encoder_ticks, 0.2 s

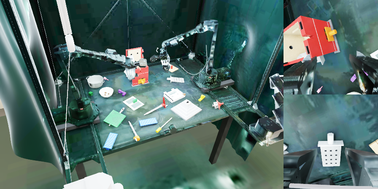R joints -33 4 27 -2 65 -6, 174 -215 96, -4 -13 -99, 90 -44 2, 46. L joints 1 -9 32 41 38 -2, 90 76 193, 40 -54 -74, -78 22 -59, 55. Camera -1021 484 936, 73 -30 -62, -38 -93 0
1667,2092,2358,2028,2789,1982,46,2061,1943,2416,2513,2479,2021,55

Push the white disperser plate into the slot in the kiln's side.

1656,2122,2372,2043,2777,1951,47,2061,1943,2416,2513,2479,2021,55
